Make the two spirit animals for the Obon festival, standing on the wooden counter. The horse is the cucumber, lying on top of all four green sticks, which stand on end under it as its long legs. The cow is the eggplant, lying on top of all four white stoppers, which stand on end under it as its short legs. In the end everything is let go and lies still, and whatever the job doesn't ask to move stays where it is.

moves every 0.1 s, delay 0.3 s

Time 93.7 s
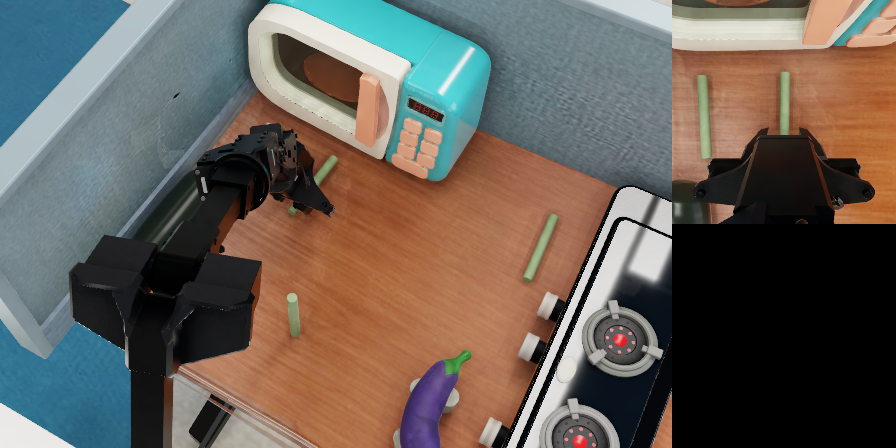C561 R495712379518593531416497555027

R503502499500502500479
R503501500500501500490
R503501499
R502501499
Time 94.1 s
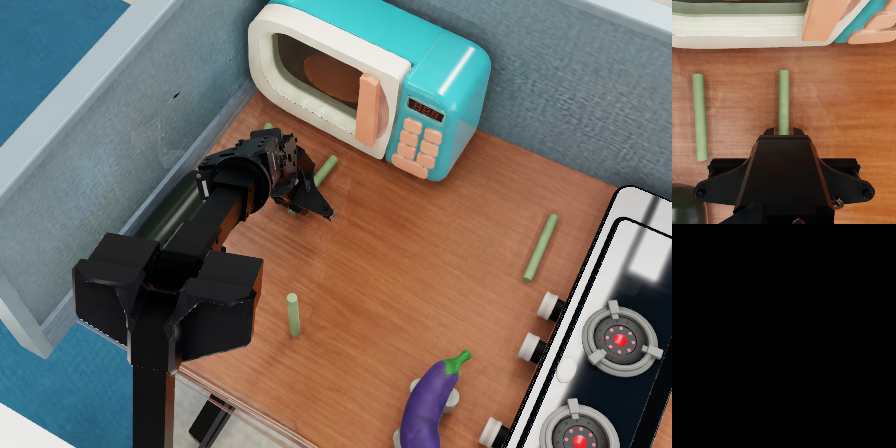C561 R496714379518593531417498555013

R502501499
R502501499
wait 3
R500491501
R500482502500501502500
R498479500499502506500
R497480495497504508500
R495480495497506510500
R493481493495507513500
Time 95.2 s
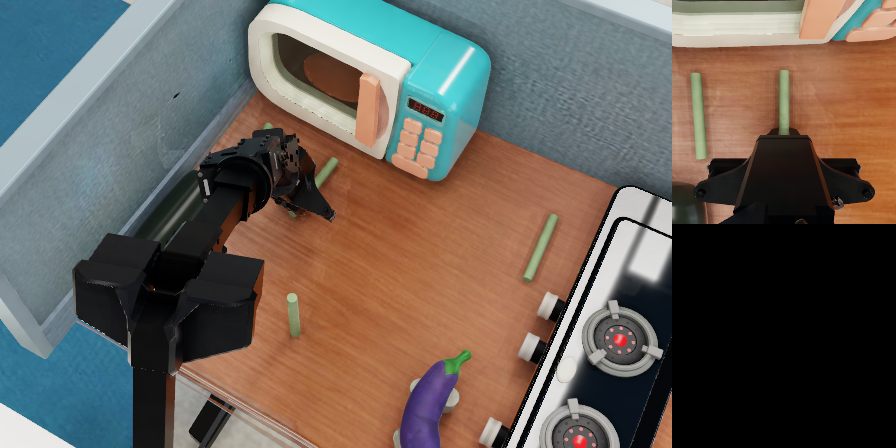C561 R496713378516594529417497556009

R493482493495507514500
R494482493495507514500
R493483491494506514500
R493482492495506514500
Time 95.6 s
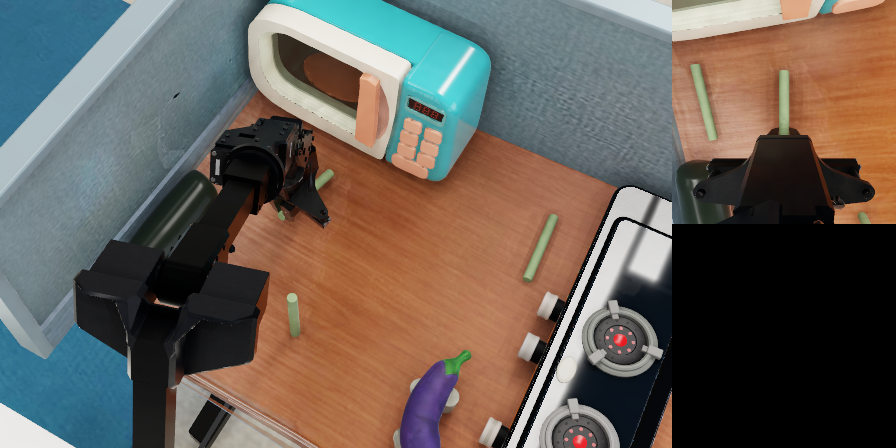C561 R493708374502598519425489565009

R494483492495507514500
R495483491495508514500
R498487489494507514500
R501491489493506514500
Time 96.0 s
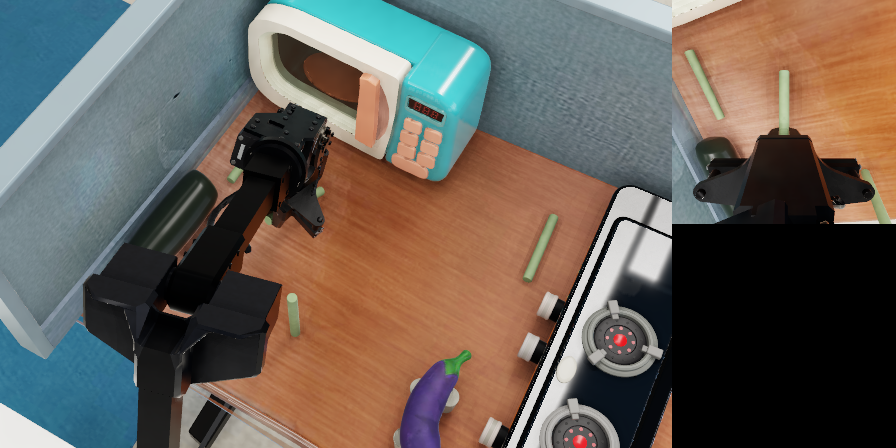C561 R490704369483598509436482575009

R504492488493507514500
R506492488494507515500
R507493488493508515500
R507493487493508514500
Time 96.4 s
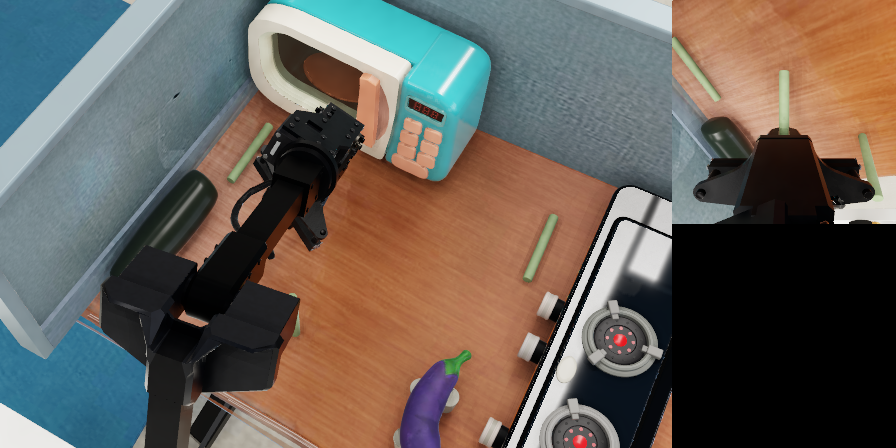C561 R489701364464593502450478584009

R507493487493508514500
R507492488493508515500
R506493486492509515500
R505494485492508515500
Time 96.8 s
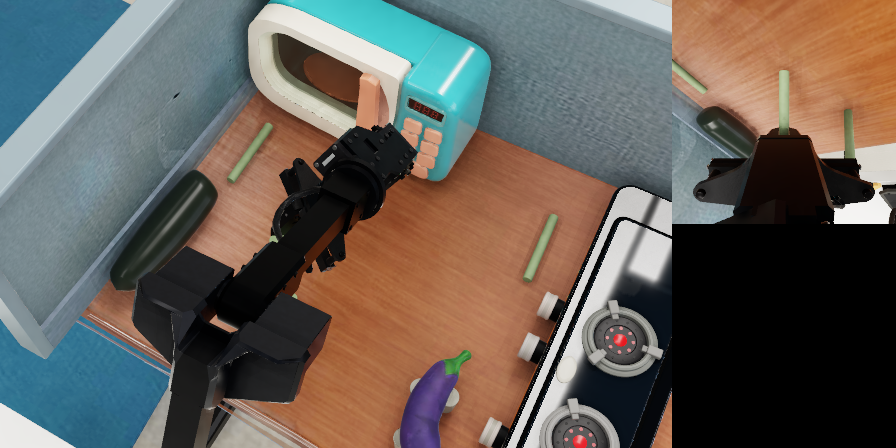C561 R492699358445584498464478591009

R505493485493507516500
R505494486493508516500
R506493486493508515500
R506493486492508515500
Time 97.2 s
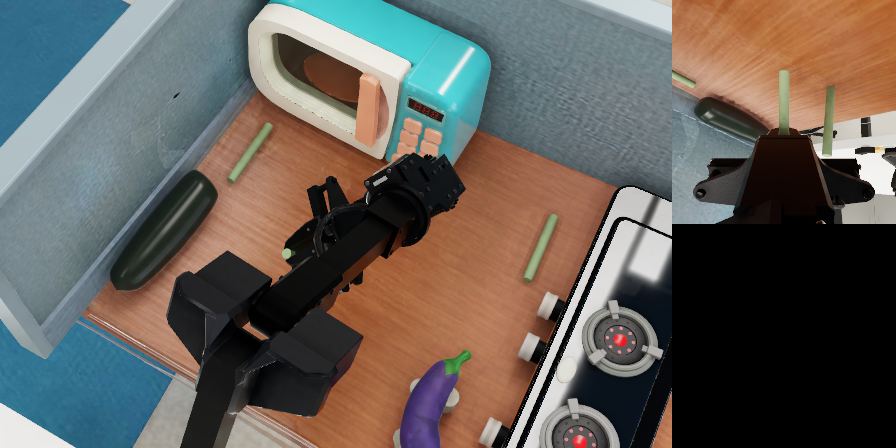C561 R494697353428570498480483596009

R506493487493507515500
R506493487495507515500
R503495492497504509500
R501498494497503507500
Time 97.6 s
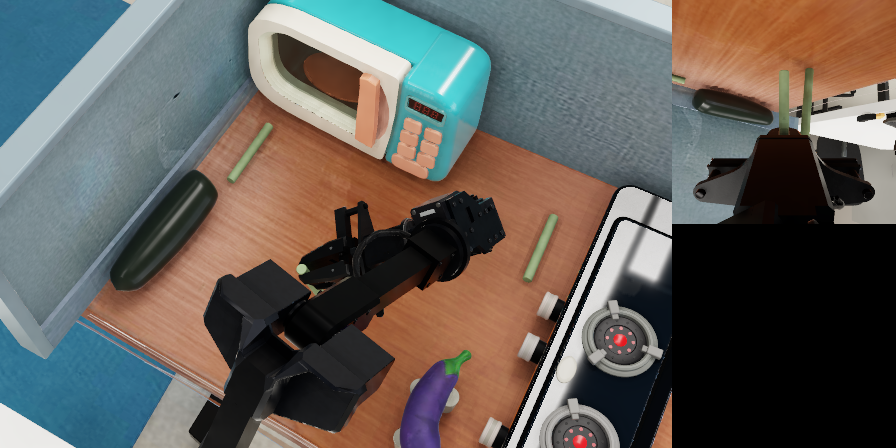C561 R497695347415553500495491599009

R500498493498503509500
R499501495498502507500
R498504498498502503500
R497502500
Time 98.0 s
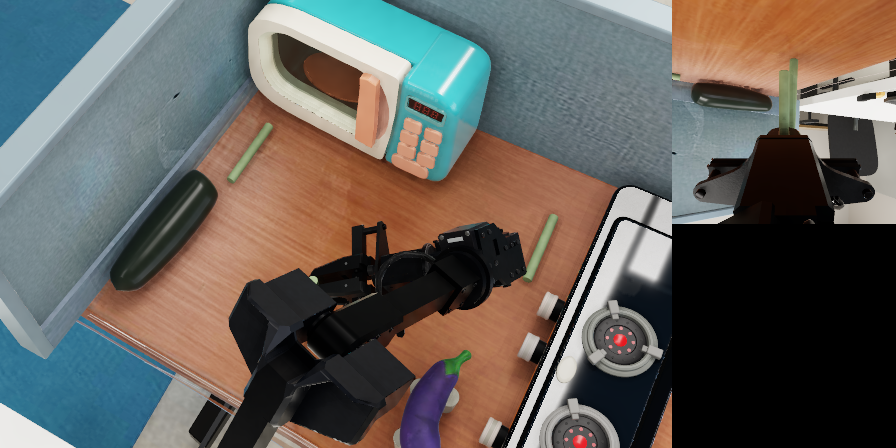C561 R498694343409541504503496600009

R497503501
R497504501499500501500
R497504501
R497502501
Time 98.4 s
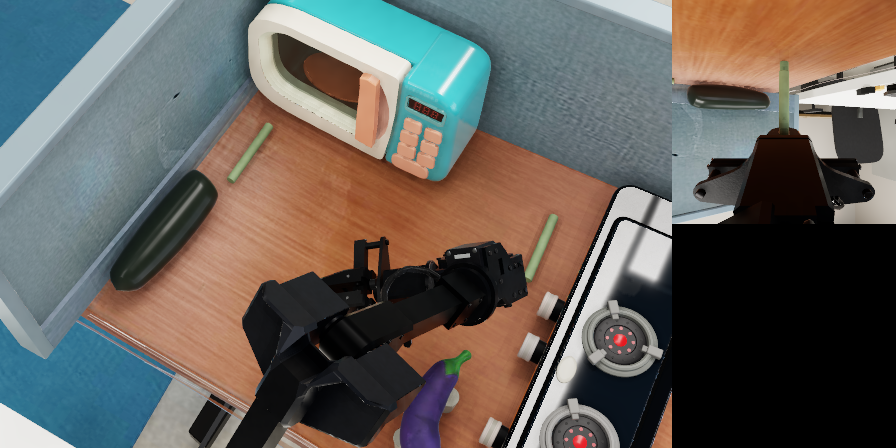C561 R498695342407537505505499600009

R498499501
R498498502
R498499502
R498499501
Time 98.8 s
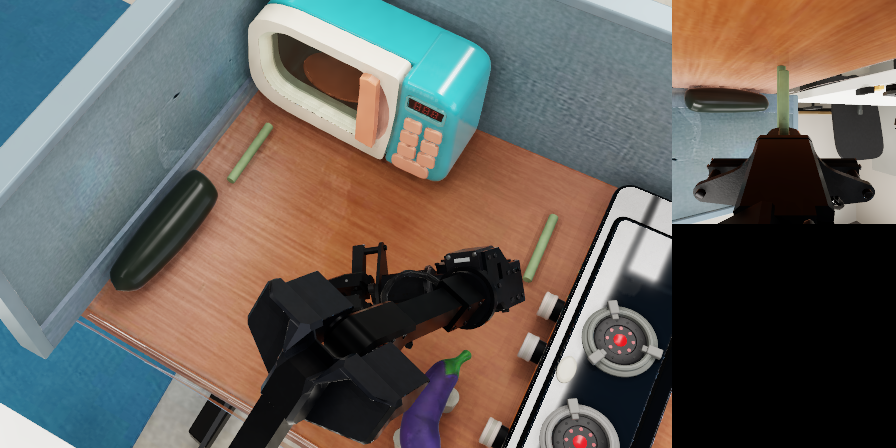C561 R498697341407535504505501600009

R499499502
R499498502
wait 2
R499502501501501500500
R499504500
R499504500
R498503500501500500500
R499503500
R499503499
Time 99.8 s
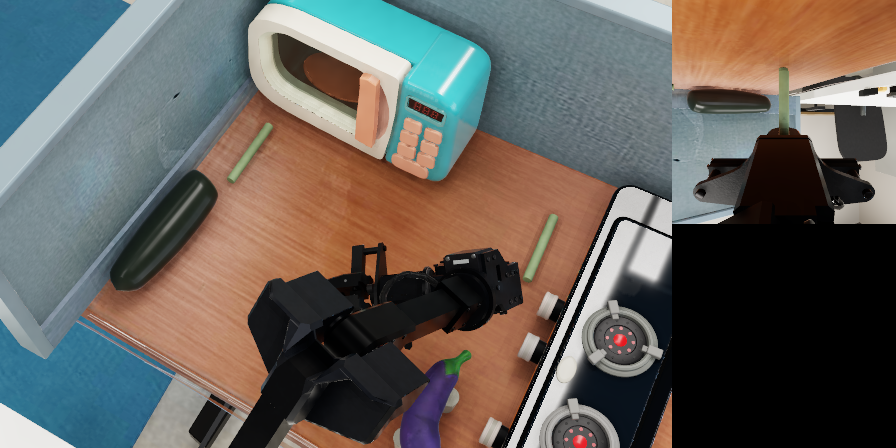C561 R497697342407536506507501600009

R499503500
R499502500
R499502500500500501514
R500501500501501501514
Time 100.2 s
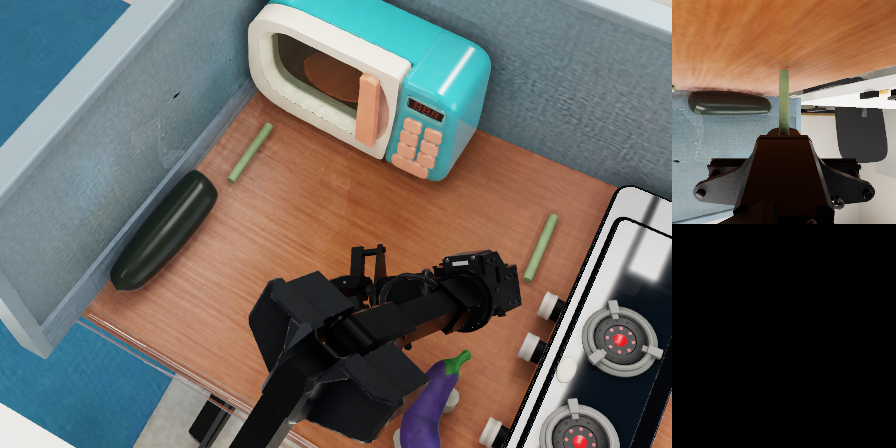C561 R497698342407536507507500600009

R500501500500500500509
hold
hold
hold
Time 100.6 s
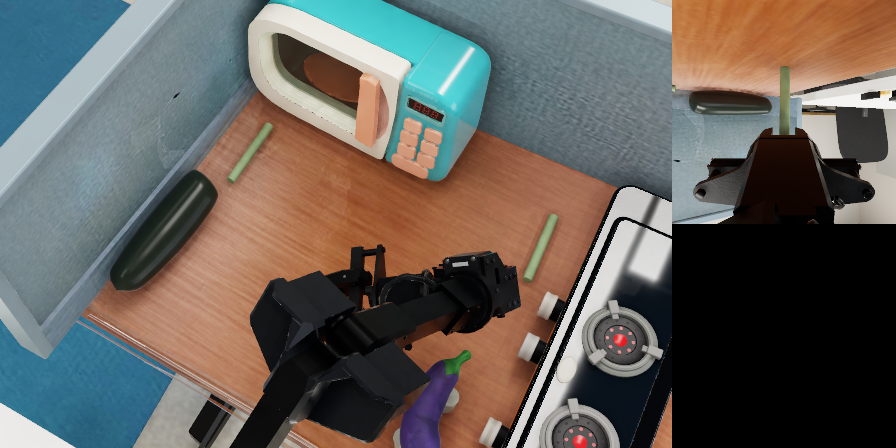C561 R497698342407535507507499600021

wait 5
R506494499501499499500
R512489499501498497500
R511484500503497495500
R511482500506497494500
R505481503509495491500
R500483507510494488500
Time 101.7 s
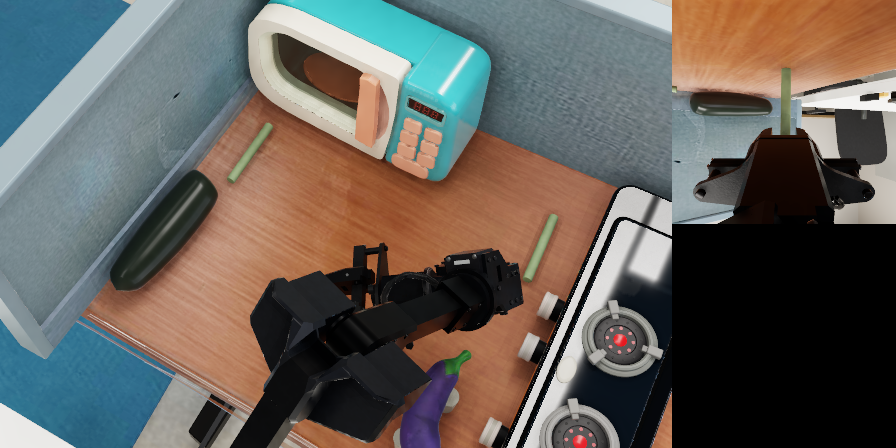C561 R498698342407537506506498600021

R496486511511493486500
R493490515511493486500
R490494518511492486500
R489496520512492487500
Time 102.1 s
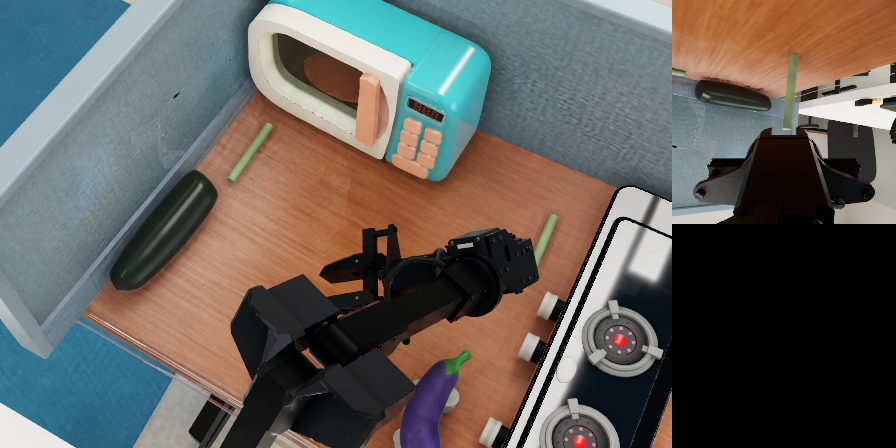C561 R501692343412547506501488599021

R489496521512493487500
R489496521511493487500
R489496520511492487500
R489496521512492486500
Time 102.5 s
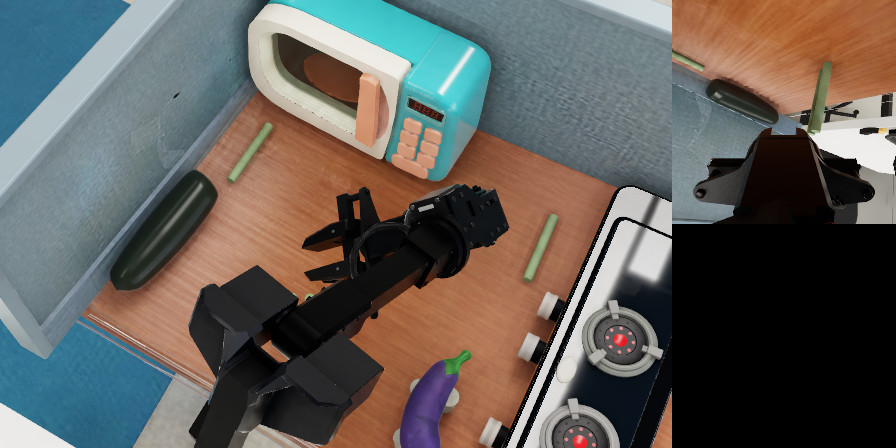C561 R498692349420560506490476597021

R489496521512493486500
R489495521511493487500
R488495521511492487500
R489496521512492487500
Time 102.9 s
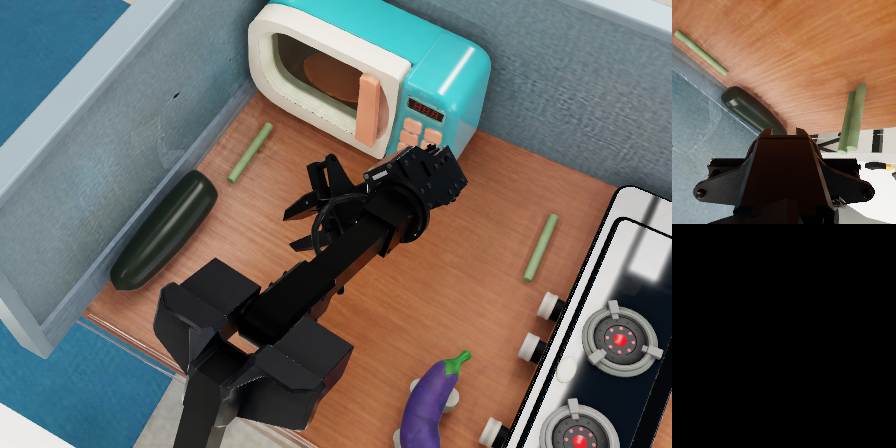C561 R494692359434574511475464590021

R488496521512493487500
R488496520511493487500
R488502517510492488500
R487509514509492488500
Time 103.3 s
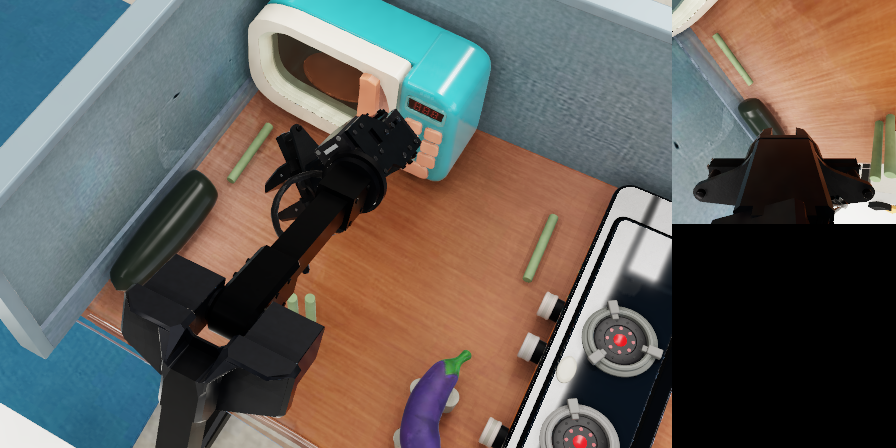C561 R491692367447583517460457581021

R489513513509493488500
R489515514509493488500
R489516513509493488500
R489516512509492488500
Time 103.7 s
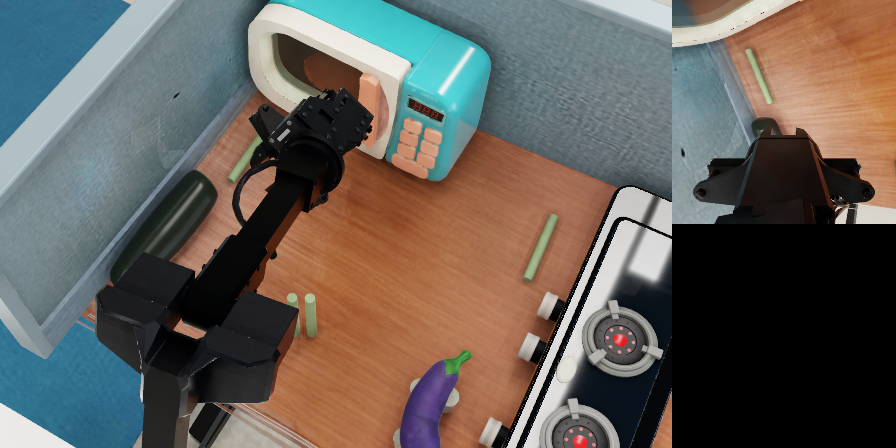C561 R488694375462588527445454570021

R489517512508492488500
R490516512508493488500
R493510507505495493500
R493509504503496495500
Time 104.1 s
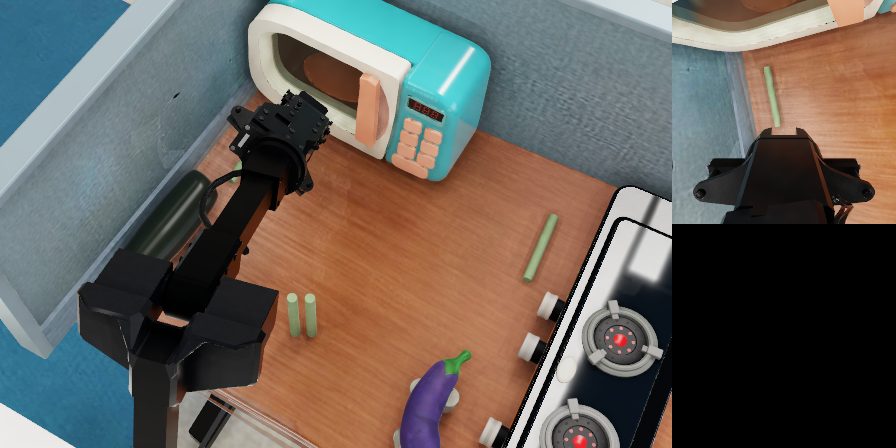C561 R485699382476589539431456557021

R494510506504497494500
R493511505504496495500
R492509504502497497500
R494508502501498498500
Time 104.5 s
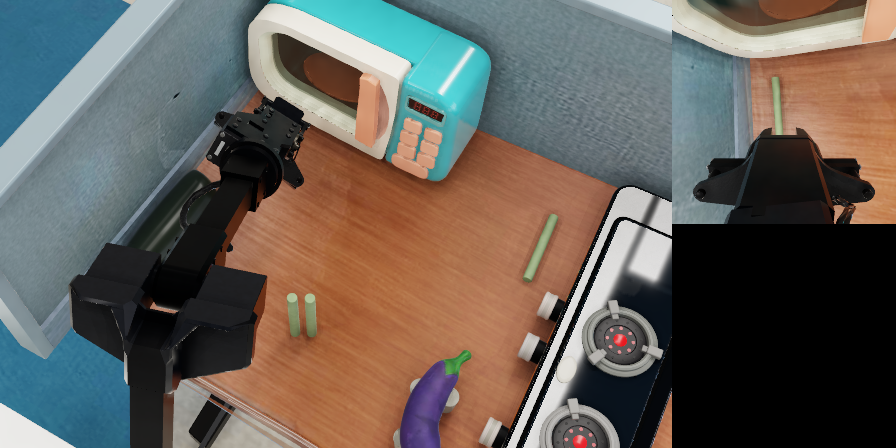C561 R484703386484588545423460550021

R495507503502498498500
R496505501
R496506499
R496507500499499499500
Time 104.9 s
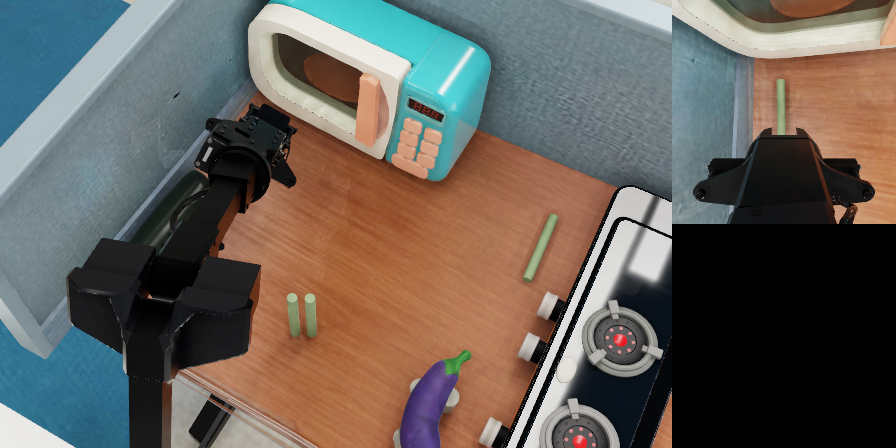C561 R482706388487586549420462546021

R496506500
R496504499
R498500500
hold
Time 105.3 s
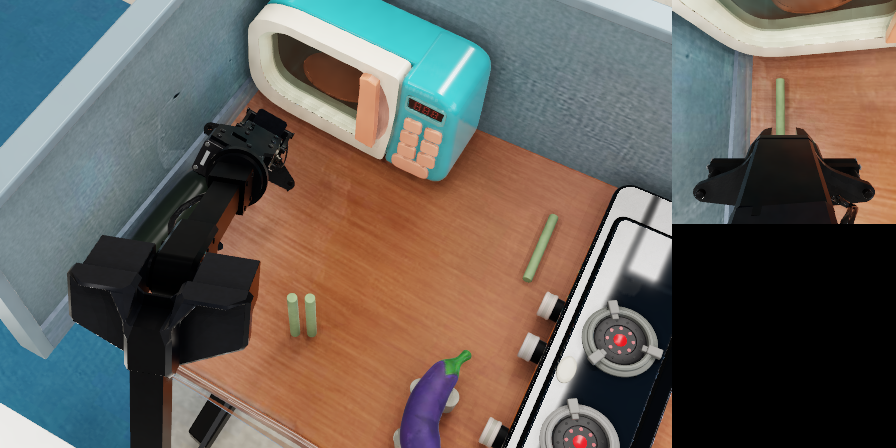C561 R481708388487586549419463545021

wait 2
R498502502
R497504505501500501500
R496505505
R496506504
R497504503
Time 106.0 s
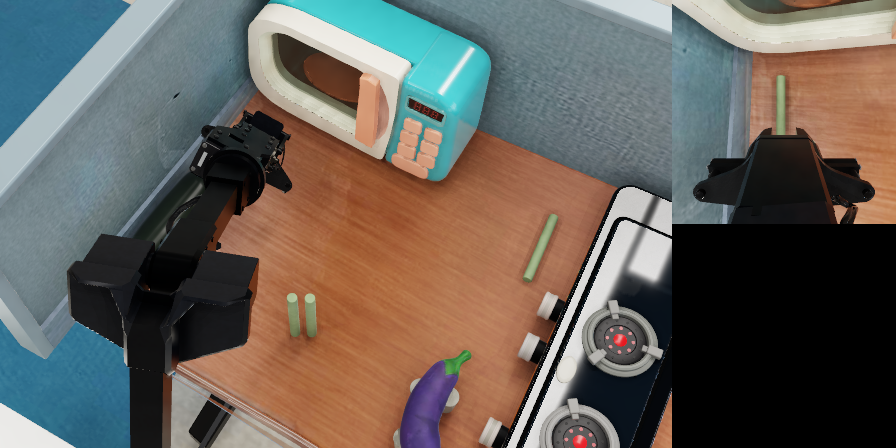C561 R481709388487587548419463545021

R497504503
R497504503
R497503503
R497502502501500500485
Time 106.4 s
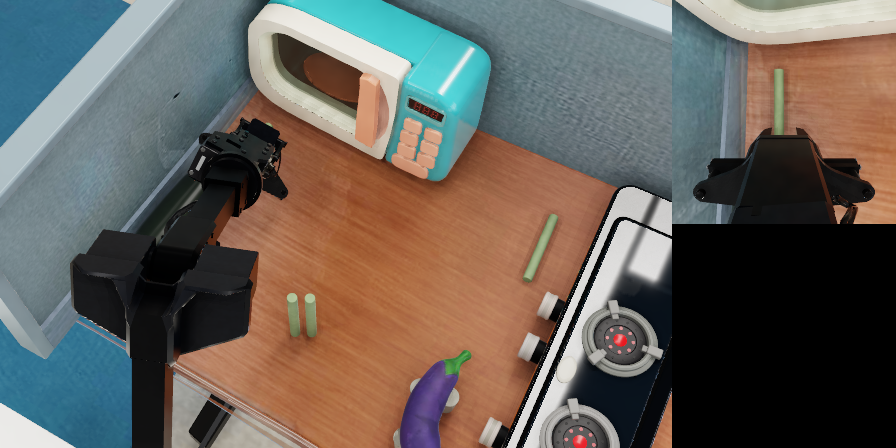C561 R480713388487587547419463546021

R498502501501500500485
R499502500500499500494
hold
hold
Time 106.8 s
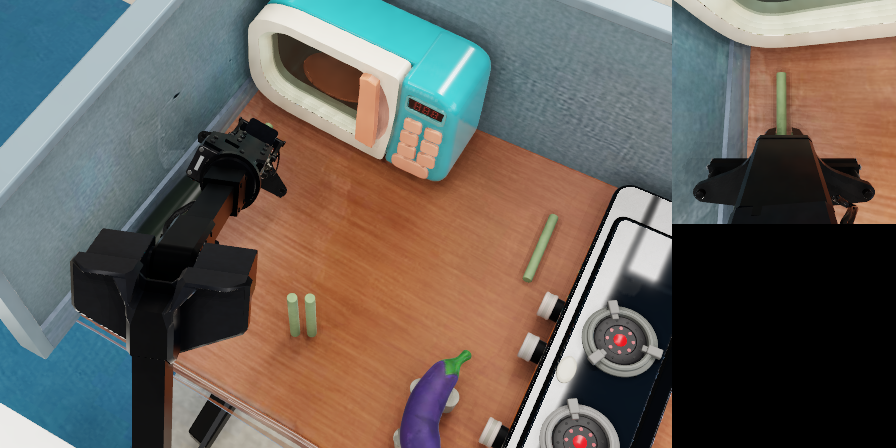C561 R479713389488586549419463545011

hold
hold
hold
hold
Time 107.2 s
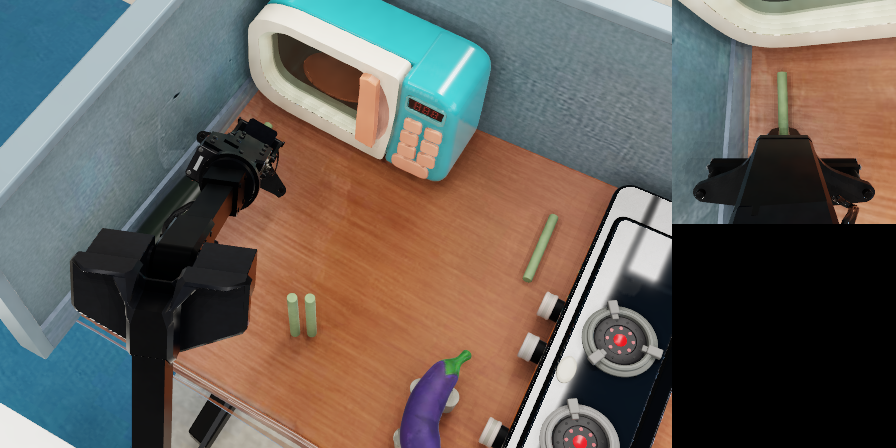C561 R479713389487586549419463545009

hold
R504493498499501501500
R509485496498503502500
R510480495497504505500
R508480493495505509500
R512480493493507511500
R513481492491508512500
R512481492491508512500
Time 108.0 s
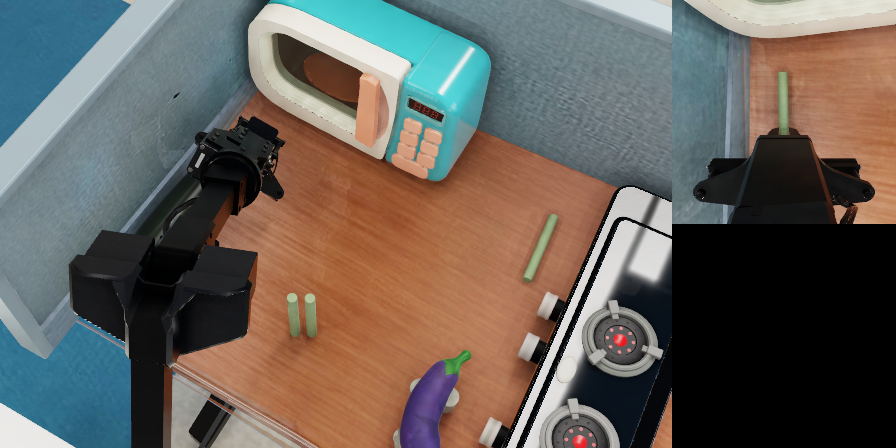C561 R479711387483588544421461548009

R511481492492508513500
R511484491491507513500
R512487490489508513500
R511489489489508513500
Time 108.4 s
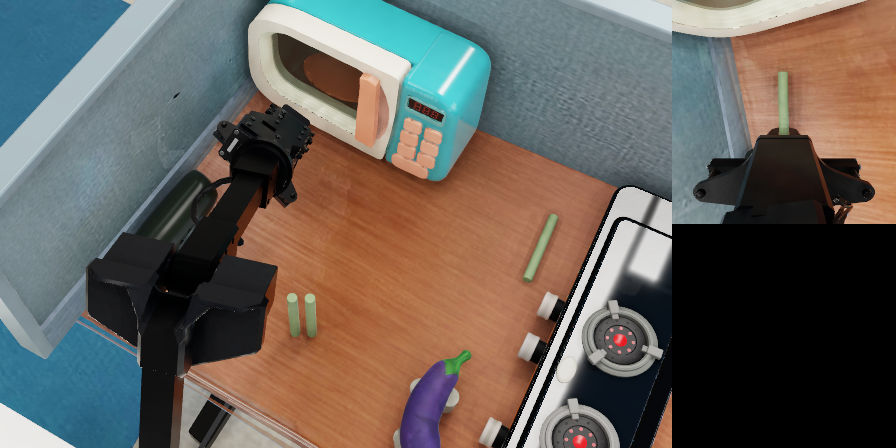C561 R481707383473590533432457559008

R511489489490507513500
R512491488490508513500
R513492488489508513500
R514492487489508513500
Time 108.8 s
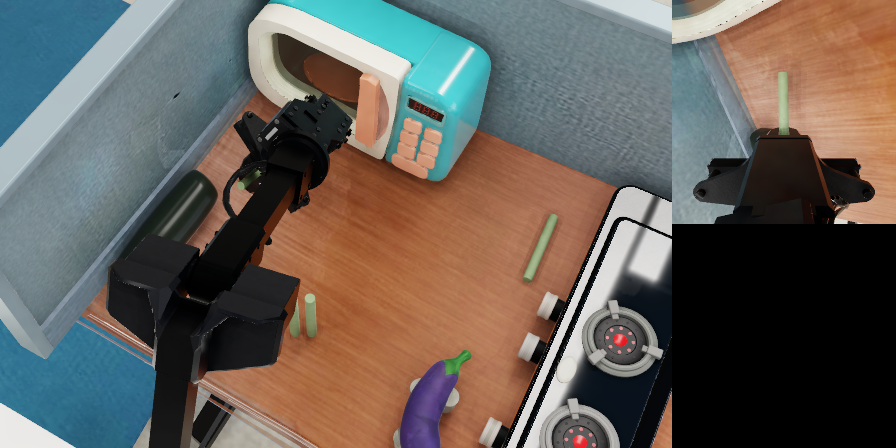C561 R484702378456587521448456573008

R514493487490508512500
R513493487490507512500
R512492487490507513500
R512493487489508513500
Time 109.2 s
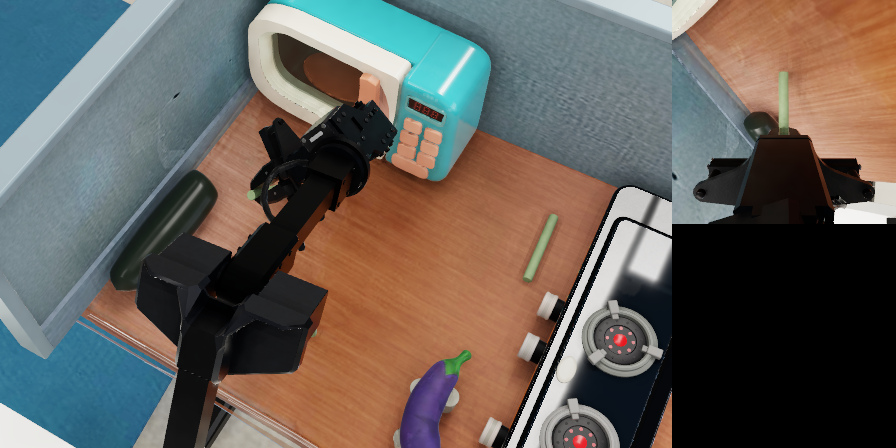C561 R486700373443581513462460583008

R513493486489508513500
R513493486490507513500
R513493487490507513500
R512494486488508513500
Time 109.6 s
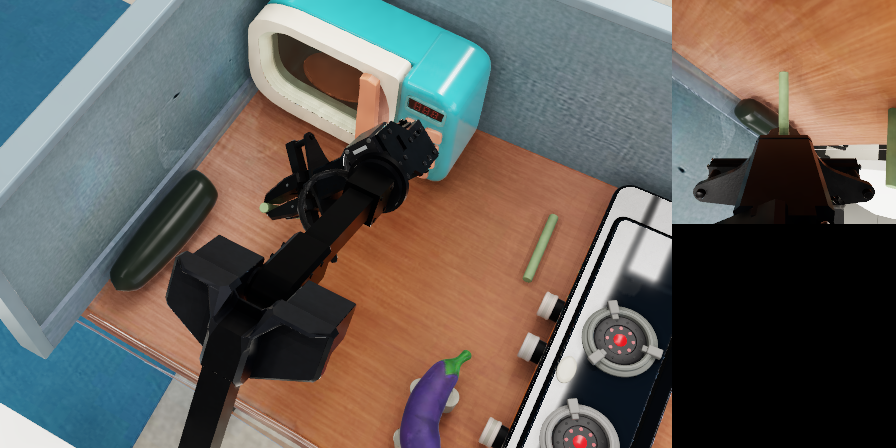C561 R489698366428569506479469593008

R511495484488507513500
R511494484489507513500
R510494486489507512500
R507495490493505508500
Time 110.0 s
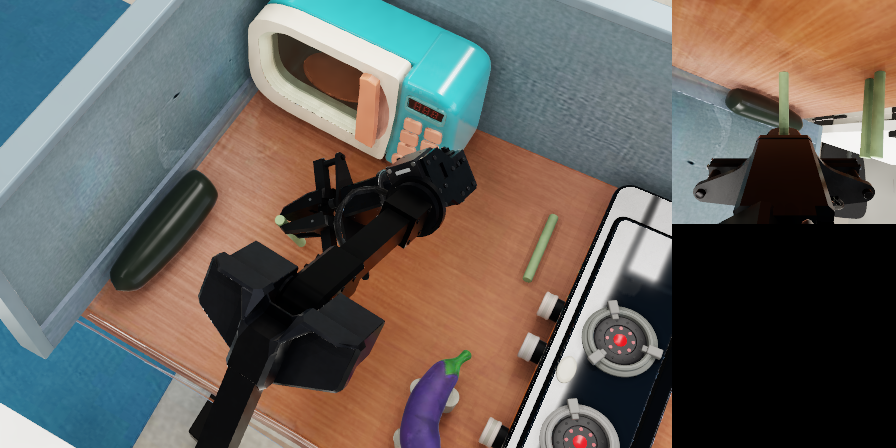C561 R492696361416555503492482598008

R506499493496504506500
R505502494496504506500
R505502495497504504500
R502502495497502502500
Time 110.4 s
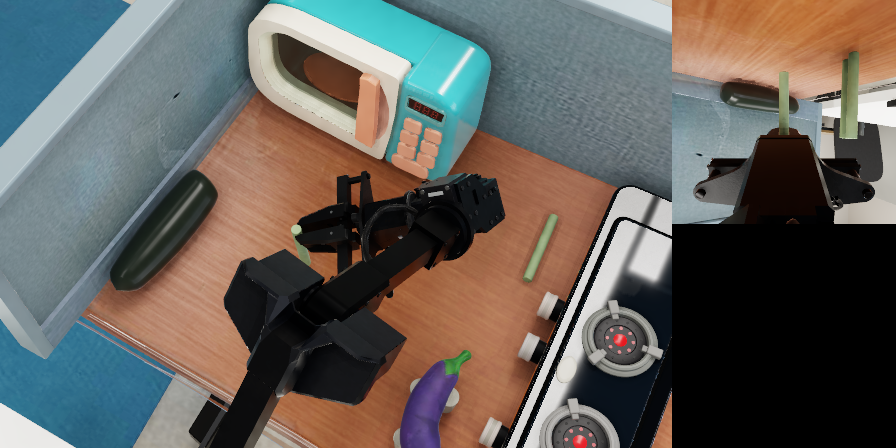C561 R495694357410543505501492600008

R500502496497501502500
R499504496496501503500
R499505496496501503500
R499502496498500502500
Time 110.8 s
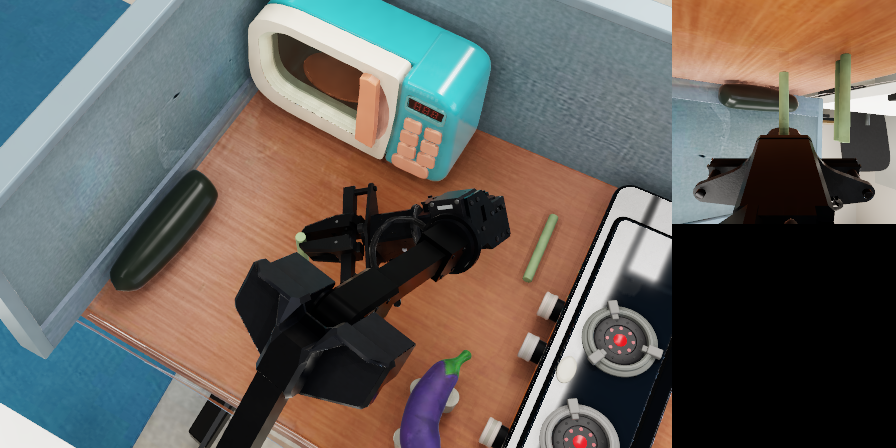C561 R496695355408539506505496600008

R500499497
R502498498
R501498499
R501497499
